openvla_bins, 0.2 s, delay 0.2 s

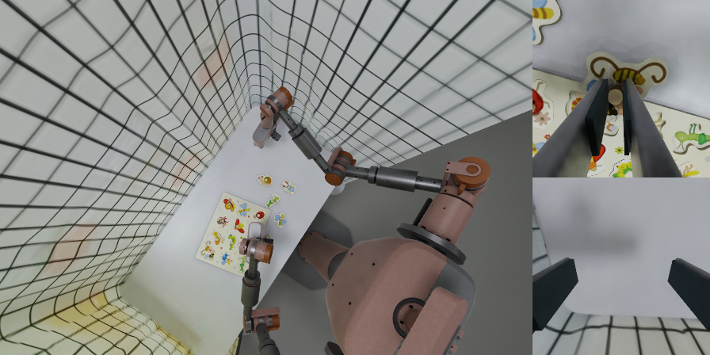R 4 -171 1157, 1 12 99, -53 84 -10, 78. L -17 255 1142, 17 15 97, -8 99 -13, 11. Camera 1213, 0 -13 -99

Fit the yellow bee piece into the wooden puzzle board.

128 128 128 128 128 128 254 106 133 127 127 118 54 0
